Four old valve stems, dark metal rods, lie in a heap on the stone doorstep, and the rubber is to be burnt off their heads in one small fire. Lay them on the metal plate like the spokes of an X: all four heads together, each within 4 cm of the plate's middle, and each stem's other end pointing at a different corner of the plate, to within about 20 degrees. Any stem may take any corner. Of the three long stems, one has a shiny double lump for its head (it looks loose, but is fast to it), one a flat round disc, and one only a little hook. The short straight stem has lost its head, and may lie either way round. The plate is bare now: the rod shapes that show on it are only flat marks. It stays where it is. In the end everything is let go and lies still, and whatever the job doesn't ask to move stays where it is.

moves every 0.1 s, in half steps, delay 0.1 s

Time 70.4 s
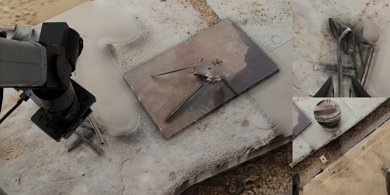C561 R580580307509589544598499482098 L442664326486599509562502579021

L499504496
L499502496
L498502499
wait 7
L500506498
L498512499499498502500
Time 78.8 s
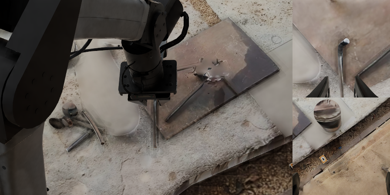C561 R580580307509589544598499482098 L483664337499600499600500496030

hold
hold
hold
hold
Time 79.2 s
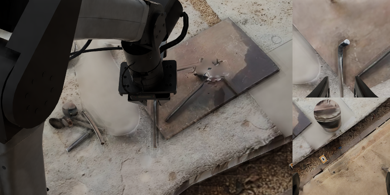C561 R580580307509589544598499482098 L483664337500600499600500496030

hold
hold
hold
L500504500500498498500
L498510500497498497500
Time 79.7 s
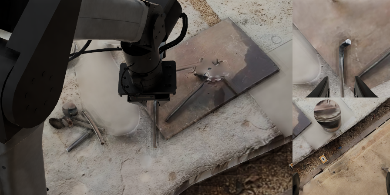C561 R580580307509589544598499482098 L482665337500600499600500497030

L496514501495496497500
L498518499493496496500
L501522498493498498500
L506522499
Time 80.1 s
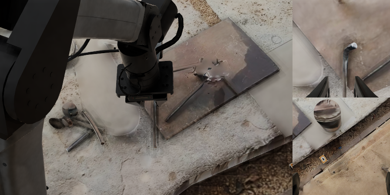C561 R580580307509589544598499482098 L481666338500600498600500499030

L508516500
L508516500
L508518500
L508520500
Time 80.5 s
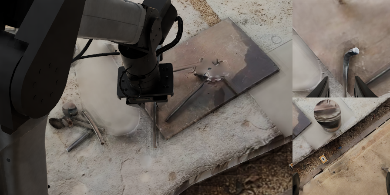C561 R580580307509589544598499482098 L481669338501600497600499500030

L508522498
L508522498
L508520498
L505520495494502499500
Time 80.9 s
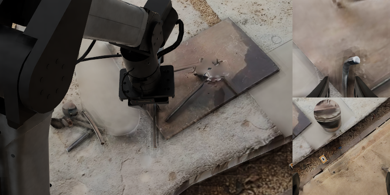C561 R580580307509589544598499482098 L482672339501600498600499500030

L500500500500500500500
hold
L500498500
L500498498
L500496498
L501494498
L501492498
L501492498
L501496498
L501500498
L501500498500500500470
L501500498500500500470
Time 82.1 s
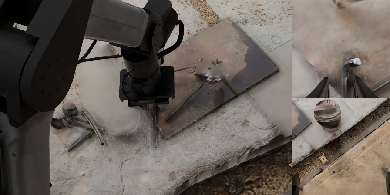C561 R580580307509589544598499482098 L481672339500600498600500500020

L505498497500502498492
L505498497
L505498497
L507498496
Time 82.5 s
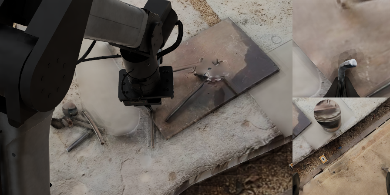C561 R580580307509589544598499482098 L481672339500600498600500500006

L507472496
L508446498501504498496
L532432513502524500496
L560422537504546501496
L589440561509558502496
L601464562507566504496
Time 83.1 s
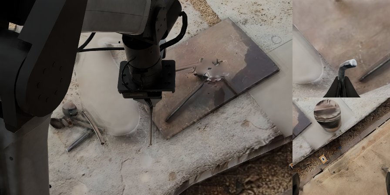C561 R580580307509589544598499482098 L484664339498600494600502492006

L580498542500556508496
L561512531498548511496
L537516524501532506496
L525520517503522503496
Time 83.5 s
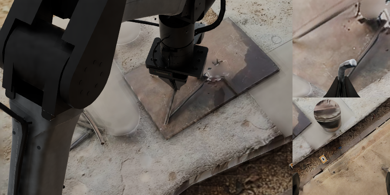C561 R580580307509589544598499482098 L495664346494600495595504468006

L516518508502514501496
L516516508502512501496
L517508510502510501496
L516504508502510501496
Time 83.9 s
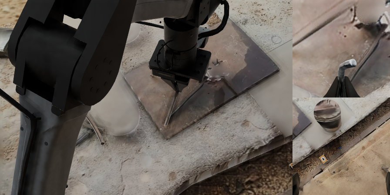C561 R580580307509589544598499482098 L496667346492599494593505465006

L517500510504510501496
L517496510504510499496
L519496510504510499496
L519494510504510499496
L519494510504510499496
L519494510504510499496
L519496510504510499496
L519494510504508499496
L519494510504508499496
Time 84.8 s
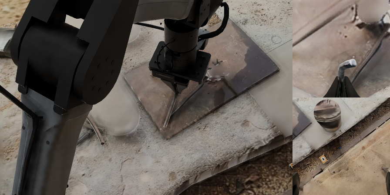C561 R580580307509589544598499482098 L495668346492599493593505464006

L519494510504508499496
L519496510504508499496
L519494510504508499496
L516496506504508499496
L512498505502508501496
L512498505502508501496
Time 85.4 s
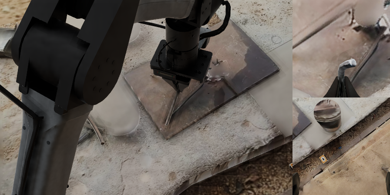C561 R580580307509589544598499482098 L496667346492600494593505464006

L512498505502508501496
L511498504502508500496
L511498504502506500496
L509498502
L509500502
L509498502
L509498502
L507498504
L509506504
L509510504500504498496
L509516504
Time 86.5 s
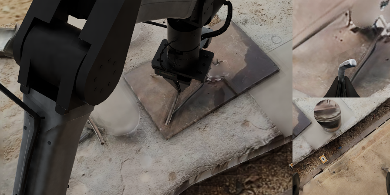C561 R580580307509589544598499482098 L497668346492600494592506462006

L509516504
L511514504
L509514504
L509516502
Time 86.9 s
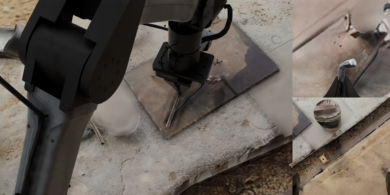C561 R580580307509589544598499482098 L497670347492600495592506462006

L509518502
L509518502
L509518502
L500500500500500500496
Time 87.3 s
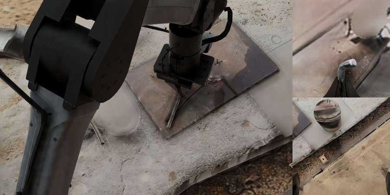C561 R580580307509589544598499482098 L497672347492600495592506462006

hold
L500498500
hold
L500494500
L500492498
L501494498
L502492500500500500526
L500492500500500500526
L504492499500500498517
L507494496
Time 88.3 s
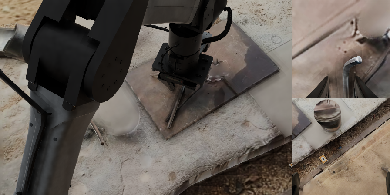C561 R580580307509589544598499482098 L496672348489599496592508462030

L507464494501498494500
L506432492502496493500
L485408479504480491500
L464392470507462488500
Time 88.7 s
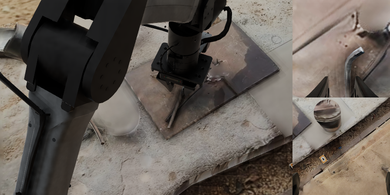C561 R580580307509589544598499482098 L495669347489599495592508462030

L429410443507446488500
L398436428504434489500
L381458417502430491500
L384462421504430491500
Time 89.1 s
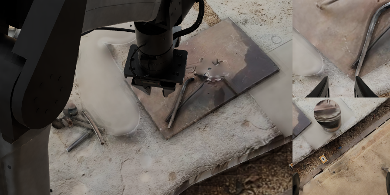C561 R580580307509589544598499482098 L483656337493600496599506486030

L388464420504432493500
L389464422506432492500
L404488433507436494500
L419510445507438494500
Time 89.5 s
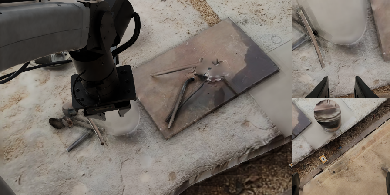C561 R580580307509589544598499482098 L463651324496600496598504521030

L455540468503458495500
L482558484501476496500
L498554492499488496500
L498552482493492498500
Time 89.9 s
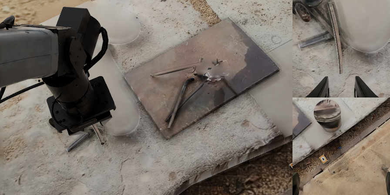C561 R580580307509589544598499482098 L455657322498600502592501539030

L495532481493494498500
L496516482493494498500
L496508484495494497500
L499508486495494497500
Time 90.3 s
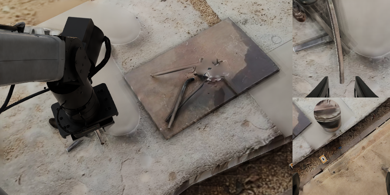C561 R580580307509589544598499482098 L455661322498600500592502540030

L499506486495494497500
L499506486495494497500
L497506486497494497500
L497506486497496497500
L497506486497496497500
L499506486495496497500
L499506486495496497500
L499506486497496497500
L499506486497496497500
L499506486495496497500
L499506486495496497500
L497506488497496497500
L497506488497496497500
L499504486497496497500
L499506486495496497500
L499506486495496497500
L499506486497496497500
L497504488
L499504486497496497500
L497504486
L499504486
L498510484493496498500
L498516482491494498500
L499520480489494498500
L500516484493494498500
L501514485493494498500
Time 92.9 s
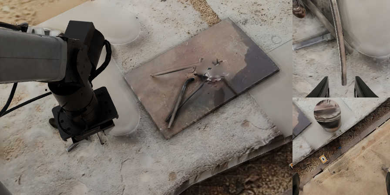C561 R580580307509589544598499482098 L455663320498600497591503541030

L500516484493492498500
L500516484493494498500
L501516487495494497500
L502518489495494497500
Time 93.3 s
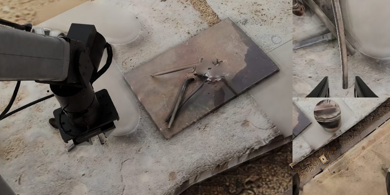C561 R580580307509589544598499482098 L455665320498600495591504541030

L499520488495494497500
L499522488495494497500
L499520488495496497500
L499520486493496498500
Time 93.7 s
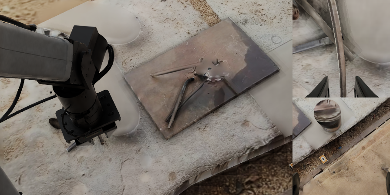C561 R580580307509589544598499482098 L455667321498600495591504542030

L499522486493496498500
L499520488495494497500
L500514490497496497500
L499508488497496497500
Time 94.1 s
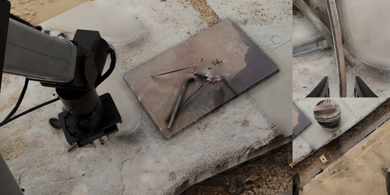C561 R580580307509589544598499482098 L455670321498600494591505542031

L499506486496496499500
L498506484496496499500
L499504486495494497500
L499504486496496499500
L499504486496496499500
L499504486496496499500
L499504486496496499500
L499504486496494499500
L499504486496496499500
L499504488
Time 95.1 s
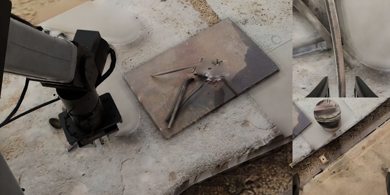C561 R580580307509589544598499482098 L455670321498600494590504542031

L499504488
L499504488
L499504488
L499504488
L499504488
L498502492
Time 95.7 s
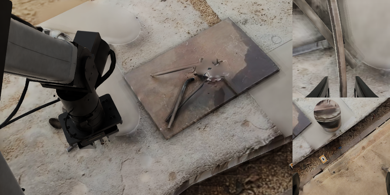C561 R580580307509589544598499482098 L455671320498600494590505543031

L499502494
L499502494
L499502494
L499502494
L499502494
L499502494
L499502494
L499502494
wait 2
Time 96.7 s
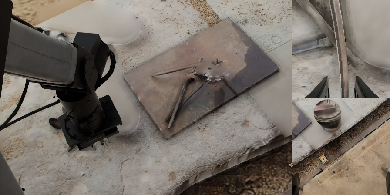C561 R580580307509589544598499482098 L455671319498600493590505543031

hold
hold
L500498500500498500470
L500498500502500500470
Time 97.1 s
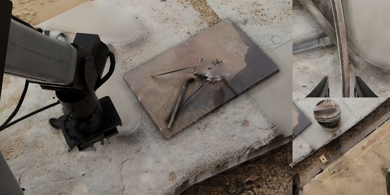C561 R580580307509589544598499482098 L455671319498600492590505543020

L500498502502500500491
L500498500500500500494
L500498500500500500494
L500498502502500500494
L500470502
L500440500504500499494
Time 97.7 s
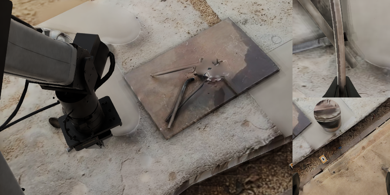C561 R580580307509589544598499482098 L455671319498600492590505543007

L502418508508520498494
L507406531516542498494
L514422550518568498494
L522438565520586497494
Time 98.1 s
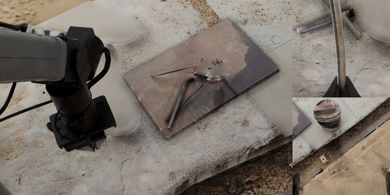C561 R580580307509589544598499482098 L455661315498599488593506536007

L527456570518596498494
L529464571516602500494
L531474577517606502494
L532482575513606503494
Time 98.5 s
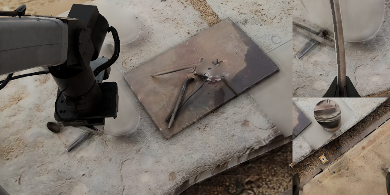C561 R580580307509589544598499482098 L458656323498600495600502496007

L534486572511608504494
L535484578513608501494
L537484577513608501494
L540484579512608499494
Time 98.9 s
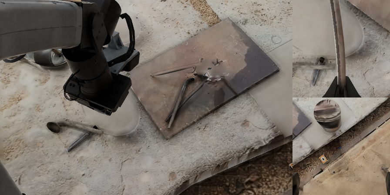C561 R580580307509589544598499482098 L462656331498600498587501450007

L541484579512608499494
L543484578512608497494
L544484574511608495494
L546484573509608494494
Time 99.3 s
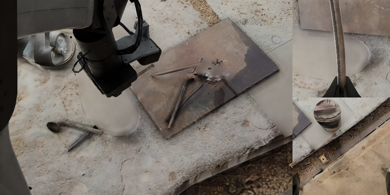C561 R580580307509589544598499482098 L466657342499600502554502416007

L549486568508610492494
L551488566508610492494
L550500562506608490494
L549508560506604490494
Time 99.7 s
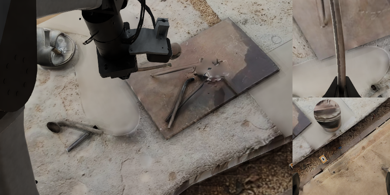C561 R580580307509589544598499482098 L470657351503600503508502400007

L542530546506578490494
L533546533506550492494
L528542524504530493494
L526532521505518495494
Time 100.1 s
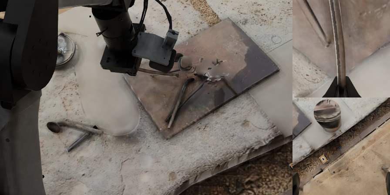C561 R580580307509589544598499482098 L473665356505600500476501403007

L525512519505514495494
L525498519507512494494
L525490517507510494494
L523490517507510494494
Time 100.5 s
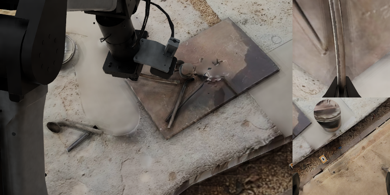C561 R580580307509589544598499482098 L473669356505600499473501404007

L525490517507510494494
L523490517507510494494
L525490517507510494494
L524490515507508494494
L524490515507508494494
L522490515505508495494
L524490513505508495494
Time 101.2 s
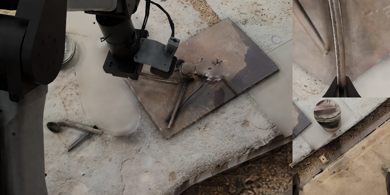C561 R580580307509589544598499482098 L473669356505600500473502404007

L524490513505508495494
L522490513505508495494
L522490513505508495494
L522490513505508495494
L524490513505508495494
L524490513505508495494
L522490513505508495494
L520490514505508495494
L520490514505508495494
L520490514505508495494
L520490514505506495494
L518490514505506497494
